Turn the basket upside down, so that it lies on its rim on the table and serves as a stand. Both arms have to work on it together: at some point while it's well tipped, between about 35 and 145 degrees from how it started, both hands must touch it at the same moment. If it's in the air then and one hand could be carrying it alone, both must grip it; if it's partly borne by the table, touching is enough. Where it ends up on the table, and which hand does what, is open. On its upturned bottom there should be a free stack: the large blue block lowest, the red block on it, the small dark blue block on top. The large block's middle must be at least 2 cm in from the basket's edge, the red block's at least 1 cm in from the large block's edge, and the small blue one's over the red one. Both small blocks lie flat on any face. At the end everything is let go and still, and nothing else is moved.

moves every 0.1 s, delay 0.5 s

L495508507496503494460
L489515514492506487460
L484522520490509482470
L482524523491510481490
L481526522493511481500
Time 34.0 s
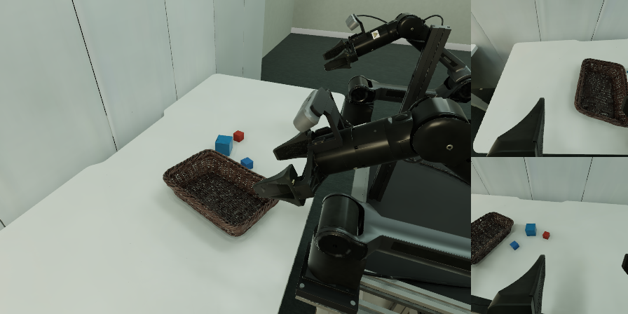C536 R570575479415549517521502598100 L511572341420552530538506592100

L481527521495511480500
L480530520498510480500
L479532519500510480500
L479533518502509481500
L480535516504507481500
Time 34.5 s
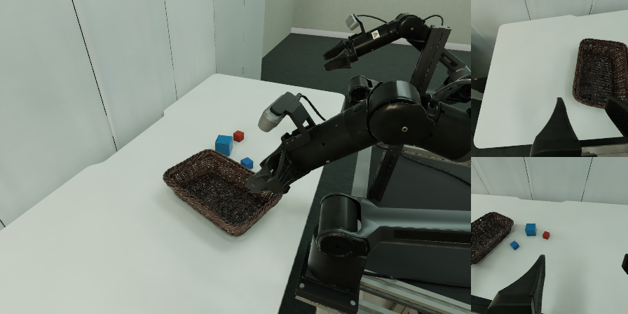C536 R570575479415549517521502598100 L507580347435571529548508587056

L483527513504505486500
L485529511505503488500
L485532511506502488500
L485534510506502487500
L490525507505501491500
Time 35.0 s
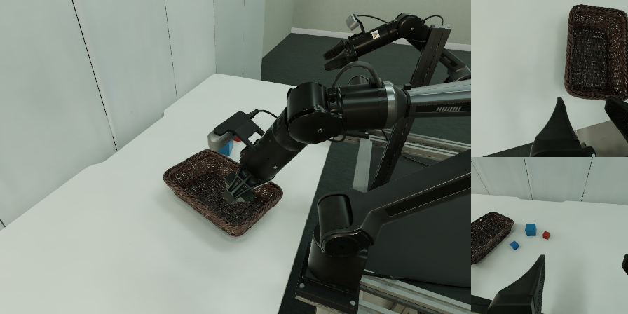C536 R570575479415549517521502598100 L499595354465588532561495579056

L493522507504500494500
L494519507503500496500
L496520507503500495500
L498518506502499495500
L500516505502499496500
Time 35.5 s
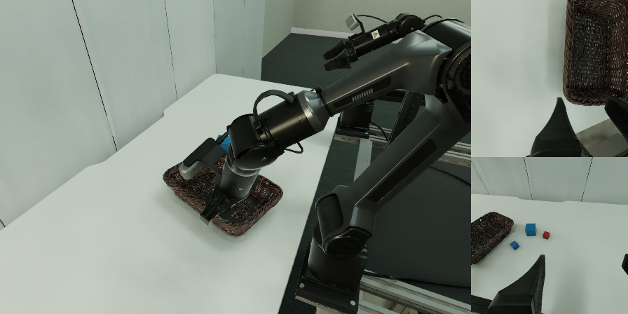C536 R570575479415549517521502598100 L494609357485591539562478576056

L500513505502499497500
L501512505502500497500
L501511505502500497500
L502511505502500497500
L503511505502500496500
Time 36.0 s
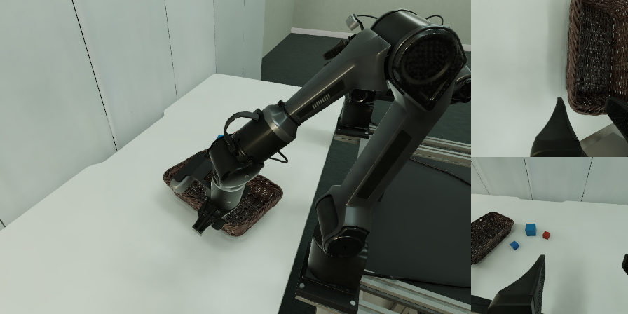C536 R570575479415549517521502598100 L491616359490590541560472575056

L503508504501500497500
L503505503
L503502503
L503502503
L503502503
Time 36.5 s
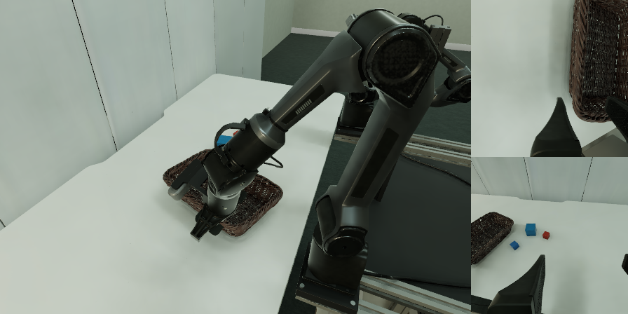C536 R570575479415549517521502598100 L490620360491590542559470575056

L503502502
L502501501
L502501501
hold
hold
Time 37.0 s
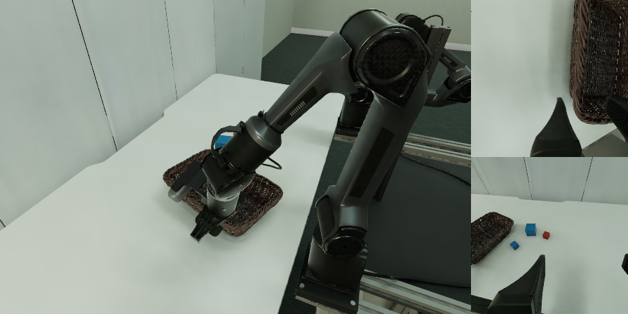C536 R570575479415549517521502598100 L490621360492590543559470575056

hold
hold
L501509505
L502518511
L501525515
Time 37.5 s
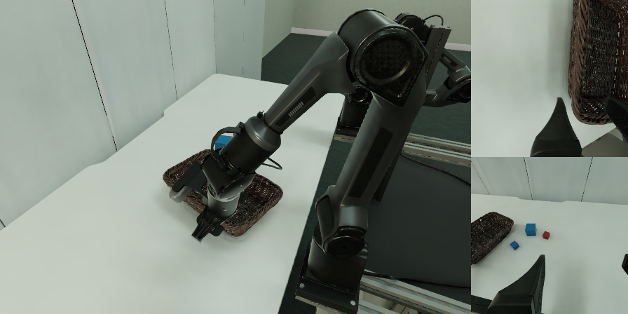C536 R570575479415549517521502598100 L491621361493590543558469575056

L498528515
L497525513
L496521511
L497512506500500501460
L498506503500500501460
L499501501500500500460
L500500500500501500478
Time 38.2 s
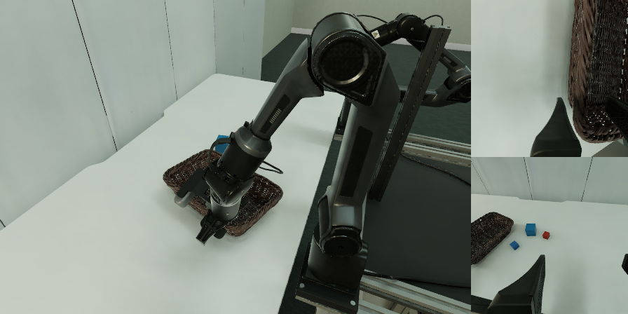C536 R570575479415549517521502598100 L492630366494590543558468575056

L499500499500500500487
L499500499500500500487
L499500499500500500487
L499490499
L500481500
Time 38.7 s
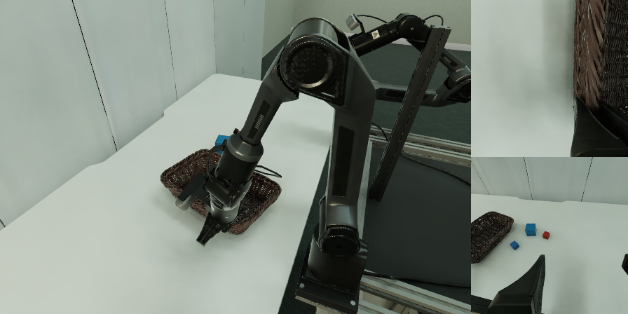C536 R570575479415549517521502598100 L491634368494590543558468575013

L499469500
L497460503
L497468504
L498480503
L497490503
L496492504502501502490
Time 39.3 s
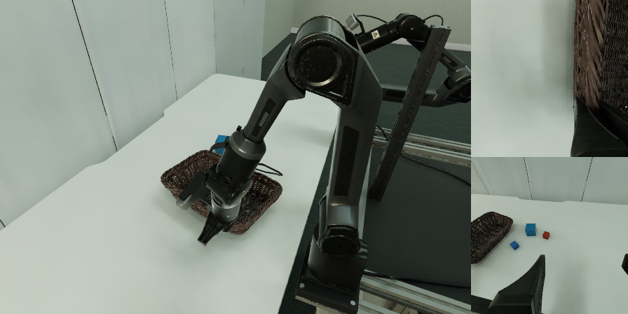C536 R570575479415549517521502598100 L492632367495591541557469576013

L495492504502501503490
L495492504502501503490
L495493503
L497495503
L498498502
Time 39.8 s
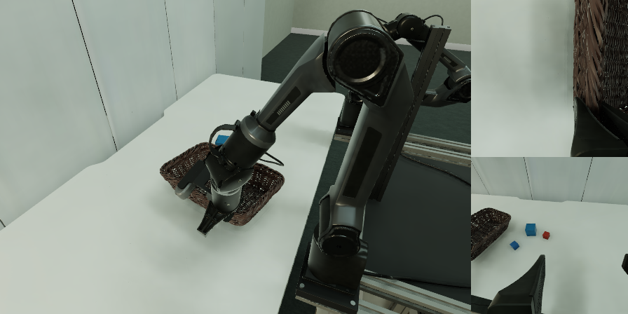C536 R570575479415549517521502598100 L492625367496591542557468576013

hold
hold
hold
hold
L489490502499502504490
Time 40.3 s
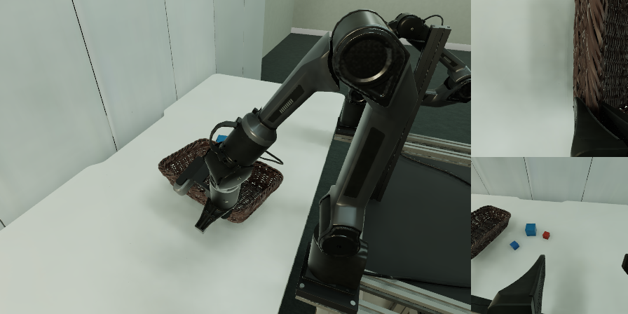C536 R570575479415549517521502598100 L491623368494590543558468575013

L478479504498505508490
L481482503498505507490
L477485505497506509490
L473488508496508511490
L471488509496509512490
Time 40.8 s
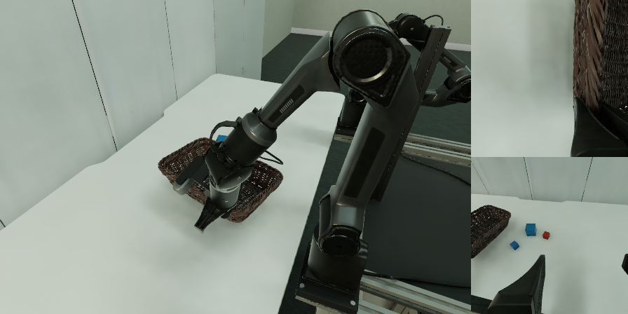C536 R570575479415549517521502598100 L491623368494590543559469574013

L466489511496509513490
L464490513495509514490
L466492512495509513490
R496491501495503500500 L464491514495509514490
R491482503489506499500 L463491517496509515490
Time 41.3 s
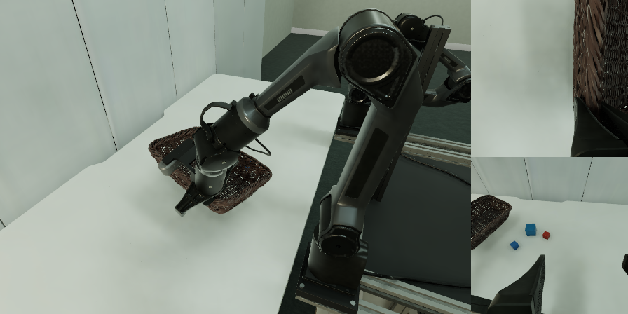C536 R570575479415549517521502598100 L481615371486589542568478570013

R490479503487507499500 L465491517496508515490
R486476505486508499500 L464491519496508516490
R484476505486509499500 L463490521496508516490
R484477505487508499500 L466490520497507515490
R481477506486509499500 L465489522497508516490
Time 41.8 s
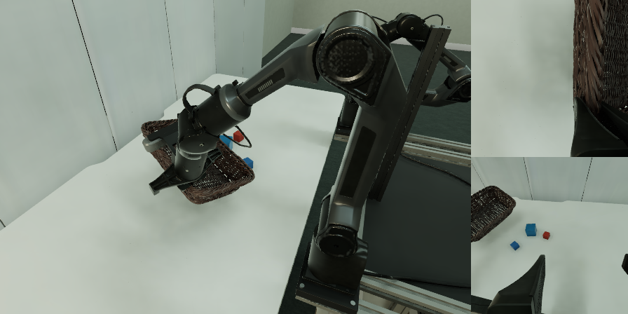C536 R570574479415550517522504597100 L468610377477588541579493560013

R478477507485510499500 L465488525497508517490
R479480507486509500500 L467489524497507516490
R477480508486509500500 L467488527498507516490
R474480509486510500500 L466488529498507517490
R475481511488510500500 L469488528498507516490
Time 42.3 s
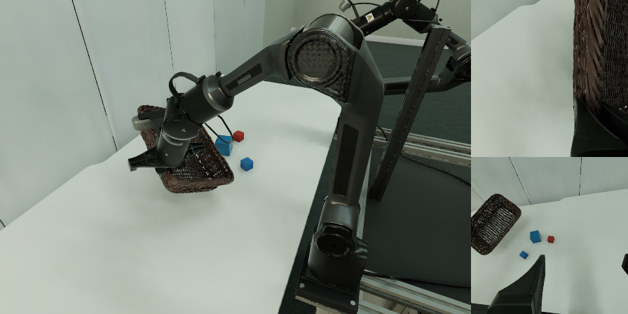C536 R565565481418555517533521592100 L455606385466584542586511549013

R473483512488510500500 L470487530499507517490
R471484513487511499500 L470486533499507518490
R471485511487509500500 L472486531499506517490
R470486510487509500500 L473485534500506518490
R468486511487510500500 L473484536500507518490
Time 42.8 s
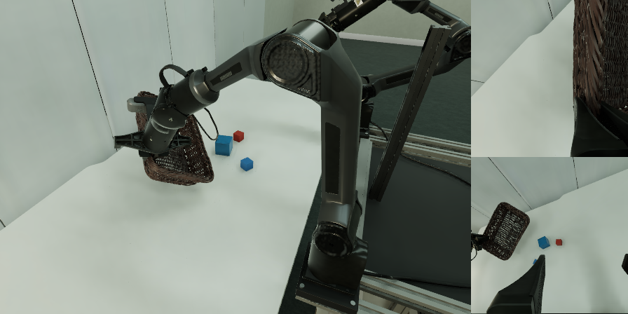C536 R556558483422561514545539581100 L443603396456578544588528537013

R470488511488510501500 L475484534500506518490
R468490513488511500500 L477484536501506518490
R466492515488511500500 L478483538502505519490
R468494514489510500500 L480484536501505518490
R466496515489511499500 L482483538502505518490
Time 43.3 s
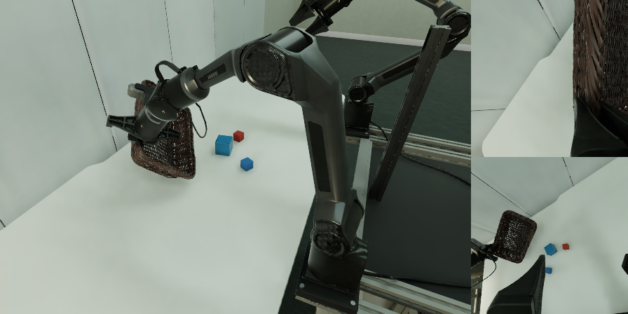C536 R546552487425565514556550566100 L434599409448570548585546525013

R463498516488512499500 L484482540502505518490
R465498515489511499500 L485482537502505517490
R464502516489511499500 L488482539503505518490
R462505517489512499500 L489482541503505520490
R466503515490511500500 L491482538504505519490
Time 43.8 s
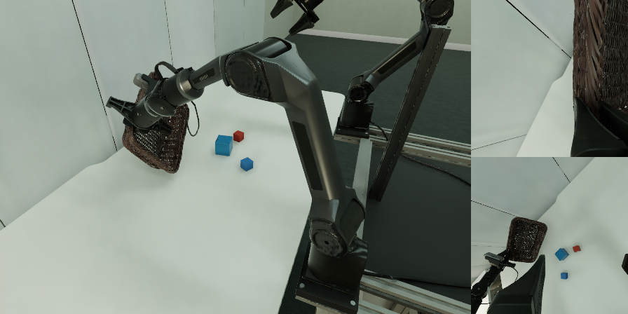C536 R534549492429569513565559547100 L428597424441560554576563514013

R464506515489512500500 L494482540505505519490
R462509517489512499500 L497481543505505519490
R464509516490511500500 L498480540506505518490
R464512516489512499500 L502480540506505519490
R463514517489513499500 L504480541506505519490
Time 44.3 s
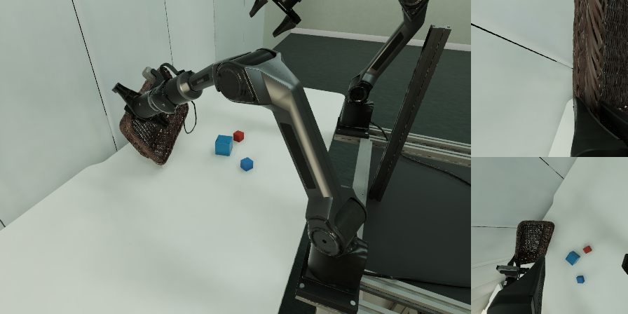C536 R519551497434574511574562526100 L424595439436549559564577506013

R465514517489512500500 L504479539506504519490
R466518517490512499500 L508480539506504519490
R465520517490513499500 L511481538507504519490
R466520517490513499500 L511481537508504519490
R466523517490513499500 L515482536509504519490
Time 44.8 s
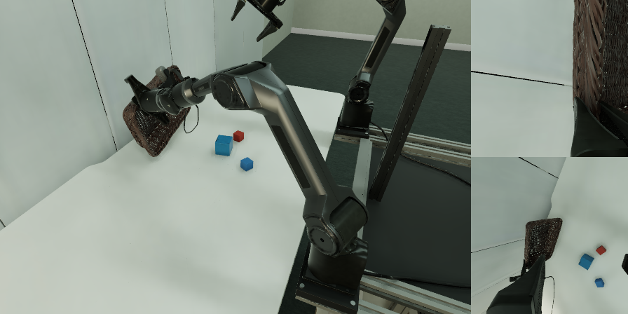C536 R505556503438578510578562505100 L425594454433535566547588501013

R467526516490512500500 L518482535508504520490
R467527517490513500500 L520481535508504520490
R468529516490513499500 L524482534509504520490
R470529515491512499500 L526484531509504519490
R474527514492511500500 L525484526509503518490
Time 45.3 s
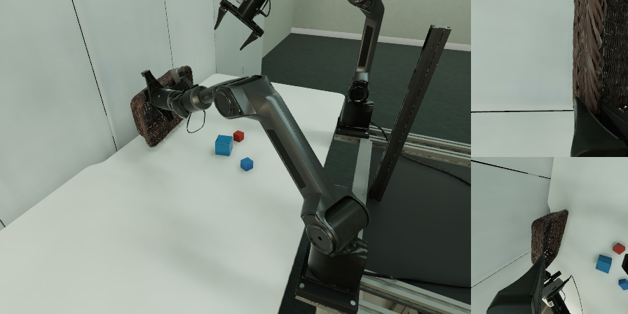C536 R492565509443582509580558482100 L429595470434521572529596499013

R479521512494508500500 L520483520509502516490
R483517510495507501500 L518484515509502514490
R486513508497505501500 L515485512509502511490
R488511507497504501500 L514486509508501510490
R489510506498504501500 L513486508507501509490
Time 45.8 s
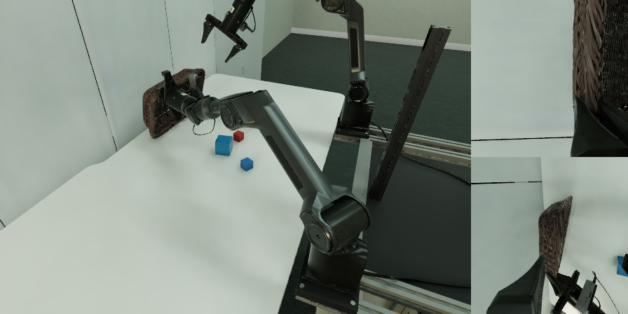C536 R480578514447585507577551462100 L438597483436505577508600501013

R490508505498503501500 L512487507507501508490
R491507505499503501500 L512488507507501507490
R492506505499503501500 L511489506506501507490
R492506505499503501500 L512490506506501507490
R492506505 L512490506505501507490
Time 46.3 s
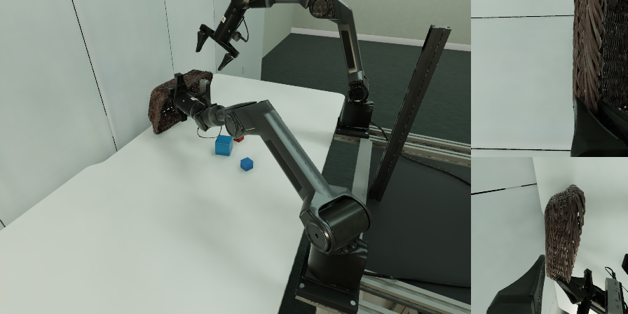C536 R475585516449586506575548454100 L443598488438495578496600504013

R494504504 L510490504505501506490
R496502504 L508489503504501505490
R497500504 L506489502504501504490
R497499503 L506489502504501504490
R497499503 L506489502504501504490
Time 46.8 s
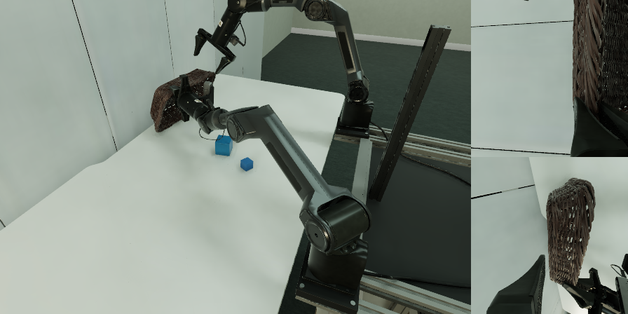C536 R472589517449586506573546450100 L446599490439490579492599507013

R497499503 L506489502504501504490
R498500502 L505489501504501503490
R499500501 L503490501503501502490
L501491500503500501490
L500492499
L499493499
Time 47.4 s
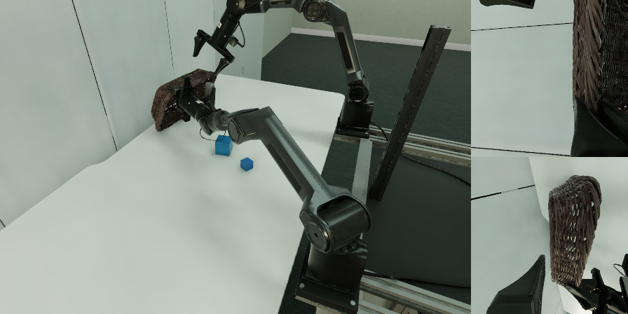C536 R471589518449586506573547450100 L447599491440488579489599507013

L499495499
L499497499
L499497500
L499497500
L499497500
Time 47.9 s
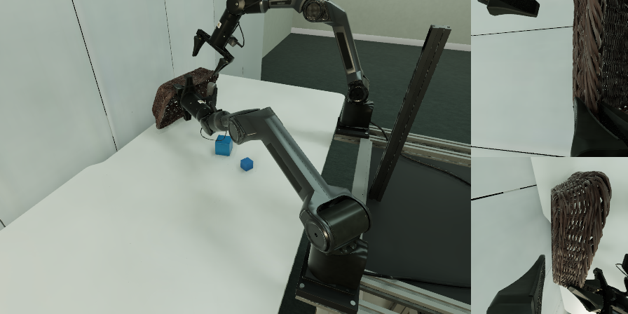C536 R471589518448585507572547450100 L449598491441485579487599509013

hold
hold
hold
R492510501500499500500
R485519503500498501500
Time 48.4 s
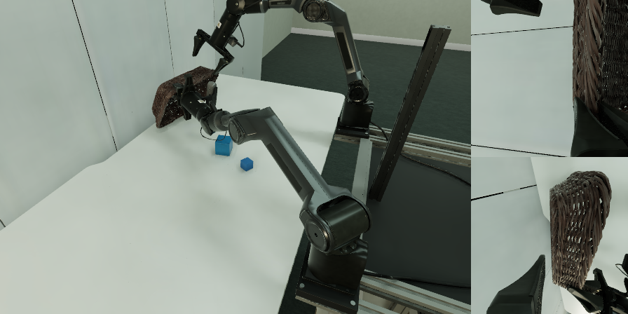C536 R471589518448585507572547450100 L449597491441484579487599510013

R479528503501497501500
R476531502501497501500
R477527501501498501500
R479523501
R486512499501498502460
R491502497501498502460
R495496496501498502460
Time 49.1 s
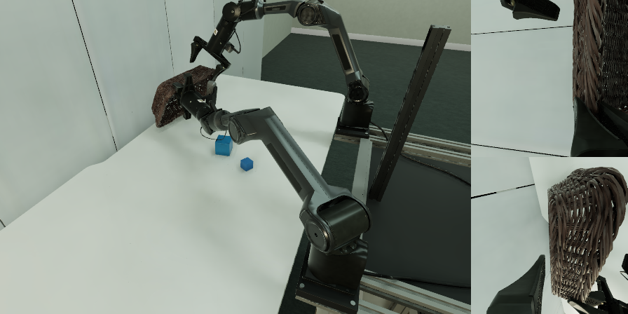C536 R467597519449586506573547450100 L448597491441484579487599511013

R498497494500498500460
R498498494500498500460
R498497494500498500460
R498498494
R498498495
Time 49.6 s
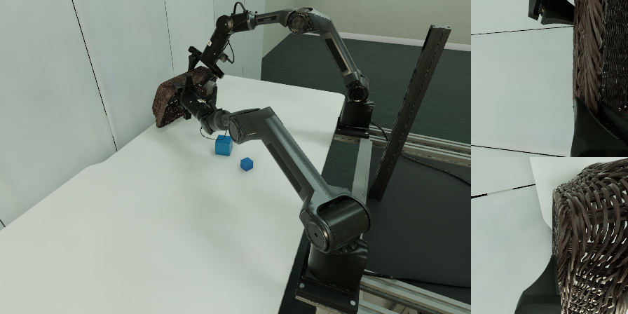C536 R462605522448585507572548450071 L449597492441484579487599510013

R499499495
R500500496 L501502500
R500500496 L501502500500501499540
R500500496 L501502500500501499540
R500500498 L501503501499500500535
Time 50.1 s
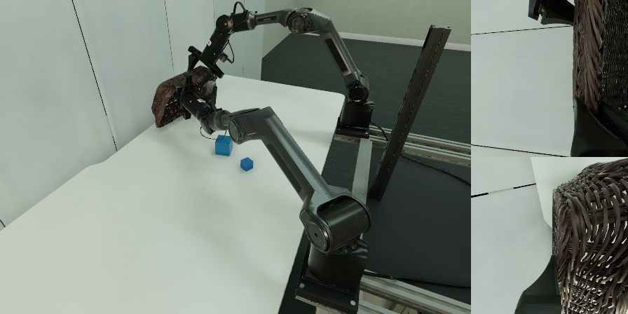C536 R462605521448585507572548450071 L448597491441484579487599510013

R499496505 L501511501497500500515
R499494509501503503490 L501514501496500500500
R499495508501502502490 L501514501496501499500
R499495507501502502490 L501514501496500499500
R499495506 L501513501497500499500
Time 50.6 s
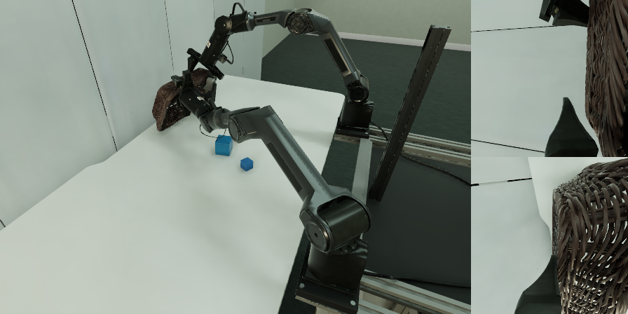C536 R462606518450586505575546453071 L448593491440481578487598514047

R499496504 L509515489
R499496502 L518514478
R505501497503501505490 L524506469500501499500
R511506493505501509490 L527493466502501500500
R513509490507502512490 L527485466503501500500
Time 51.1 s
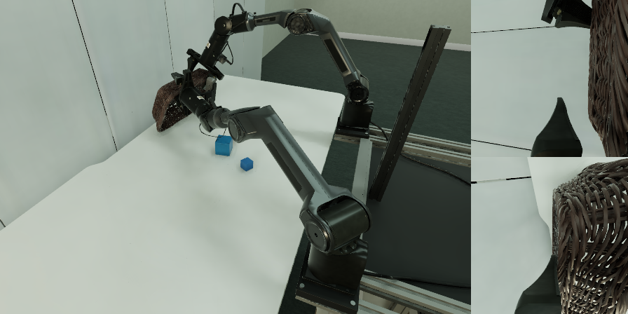C536 R461606518449586505575546452071 L448593491441481578486598513056

R512510489510501513490 L523473469503501500500
R511510486510501514490 L520464472
R511510485511500515490 L517456473503501500500
R507506490508500510490 L511464482503501500500
R507508491508499510490 L509463485503501500500
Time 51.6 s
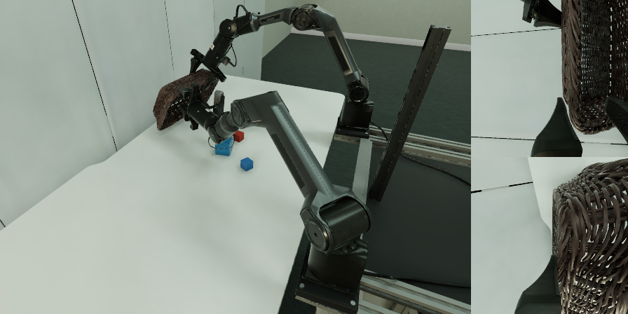C536 R464607519445583509570552451071 L456602481440489580489599506056

R509510490507499511490 L508462484
R512513488509498513490 L510457481
R508510490506498510490 L507466486
R507511490505498507490 L507467486
R508513490504498505490 L507466485502501499500
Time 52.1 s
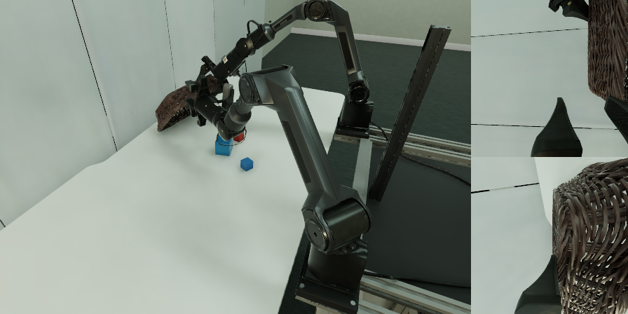C536 R470612515432571520559569457071 L463591471441489580490599506056

R509516489505498506490 L509461481
R506513491503498504490 L506468486
R505515492502499502530 L506468485
R506519492501499499530 L507467482
R507523491500499498523 L508462479501501499500
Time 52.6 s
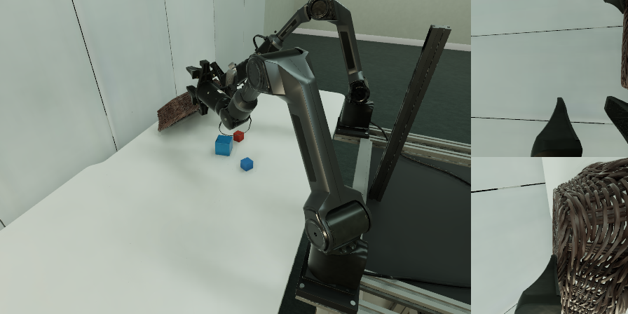C536 R474615512423559525549579464071 L466578465441488580490599508056

R508525492500499496505 L505469484
R508526492500499496500 L505470482
R508526492500499496500 L506469479502500500500
R508527492500498496500 L508464475
R507524493500498496500 L505471481
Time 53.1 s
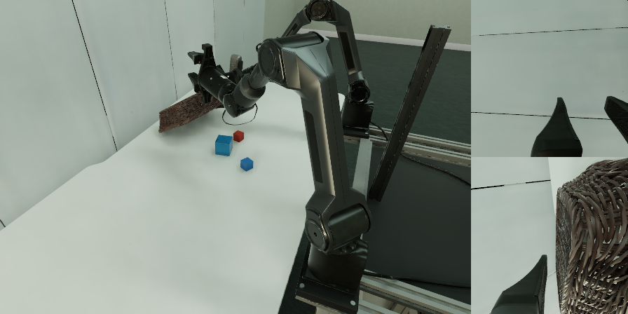C536 R475616510419551527542585467097 L469565459442487581491599509056

R508524493500499496500 L505472479
R508524493500498496500 L507472476501500500500
R508526492500498496500 L509468471
R507523493499499496500 L505474478
R510521490499498496500 L506475477502500501500
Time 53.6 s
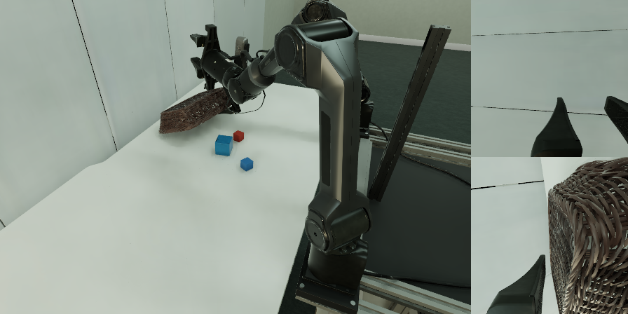C536 R477621509419552527543584467099 L473552452443485581491599511056

R512520488499498497500 L508475474
R513520488500498497500 L509475473
R516519485500498496500 L506481481
R519518484500498496500 L501491490
R521516483500499496500 L498498495
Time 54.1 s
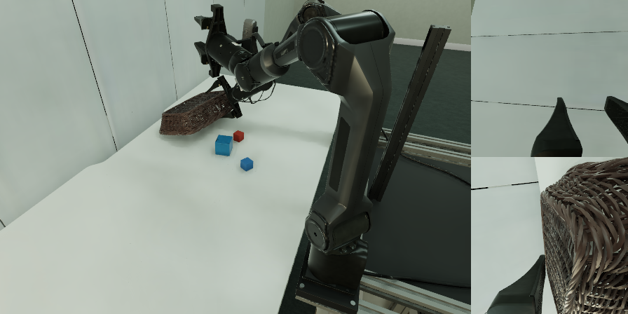C536 R478625509419552528543584467099 L477540444445484582490599513056

R522512484500499497500 L497500496
R522507484500499497500 L498499496
R522502484 L498499496
R520490486 L498498497
R518483488 L498499498
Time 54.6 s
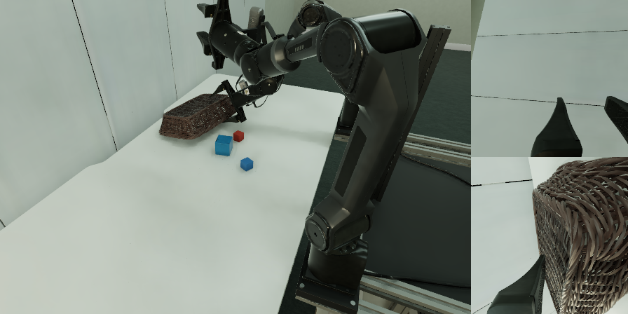C536 R483628505419552526543584467099 L480533437445483582490598514056

R515486490501498497500
R514492491500498496500
R513497492500498495500
R512499492500498494500
R511501493500498494500
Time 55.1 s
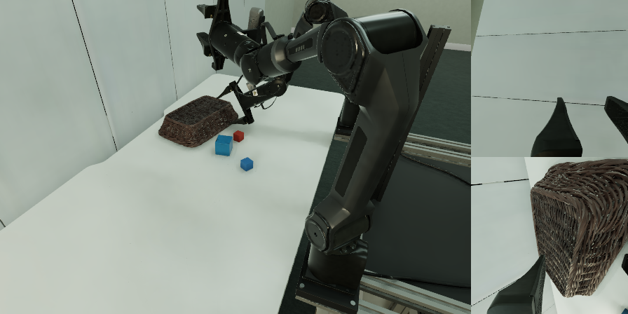C536 R489625500418551527542584467099 L480533437445483582490599513056

R511503493500498494500
R510505493500498494500
R510506493500498494500
R510506493500498494500
R510506494500498494500
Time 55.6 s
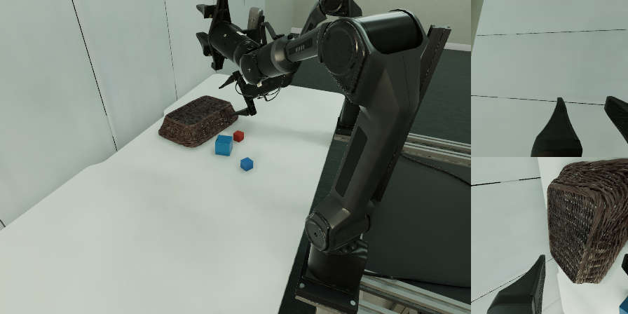C536 R491616499417549527540586467099 L479533437445483582490599514056

R509509494500498494500
R508512494500498494500
R507514494500498494500
R507514494500498494500
R507514494500498494500
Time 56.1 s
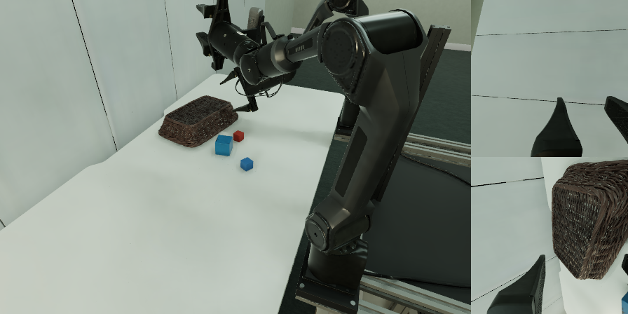C536 R492612498417549527540586467099 L479533437445483582490599514056

R506512496500498495500
R504508498499499497500
R502505499
R501503499
R500502500
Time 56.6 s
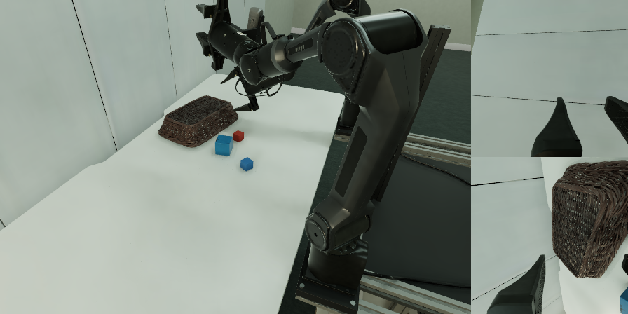C536 R493612498418550526541585467099 L479533437445483582490599514056

hold
hold
hold
hold
hold
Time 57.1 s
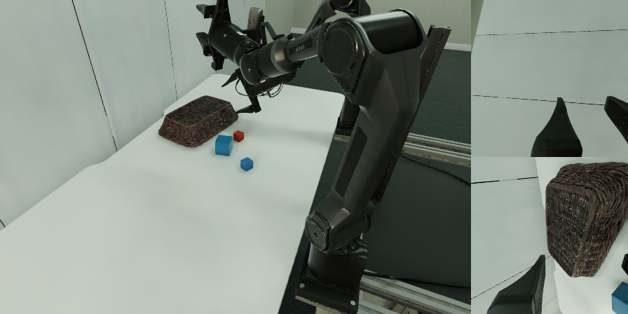C536 R494614497419553525544584467099 L479533437445483582490599514056

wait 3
R497498489503494497479
R494497478506487494479
R491497471508482492488
R489495467510479492500
R490494468511479493500
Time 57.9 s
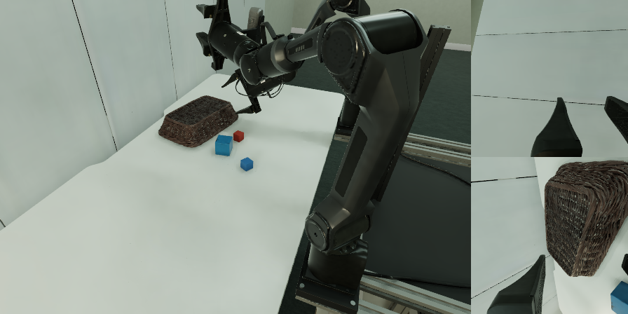C536 R494614496419553525544583467099 L479533437445483582490599514056

R492495468511479494500
R493495470511479494500
R494495471512479494500
R495496472512479494500
R497497473513479494500
